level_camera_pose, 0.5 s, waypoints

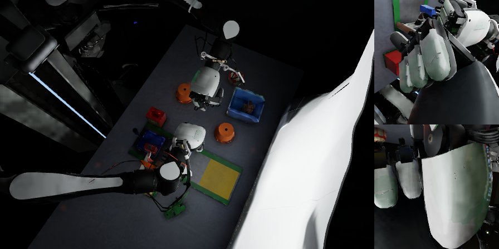R -9 749 208, -36 92 18, -46 0 -89, 21, tips 34 95 71, 35 49 77, 22 75 8, 38 73 -4, 53 71 -16. L 77 700 367, -9 100 1, -54 -4 -84, 45, tips 26 -109 80, 26 -38 83, 19 -74 16, 36 -73 4, 52 -73 -8. Camera 850, 0 93 37, 100 0 0
R498687302464592518454500411021t500500500i500500500m500500500r500500500l500500500 L519675342491600501446496416045t500500500i500500500m500500500r500500500l500500500

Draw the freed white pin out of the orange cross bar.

R502687311465592518455500411000 L522675343495600502448499415051
